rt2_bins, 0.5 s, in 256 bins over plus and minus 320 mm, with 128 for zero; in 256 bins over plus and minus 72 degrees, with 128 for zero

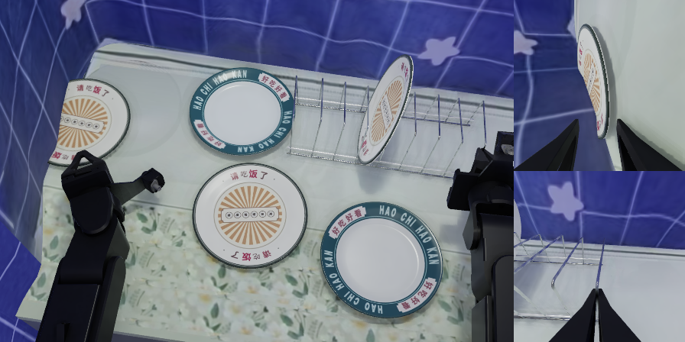R 569 -249 86, 93 -2 -37, 0 -100 6, 2. L 495 354 25, 81 48 -34, -29 -18 -94, 38. Camera 110 19 811, 47 7 -88, 15 -99 0

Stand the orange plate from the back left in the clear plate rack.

0 128 128 128 128 128 128 255 133 130 128 128 128 128 157
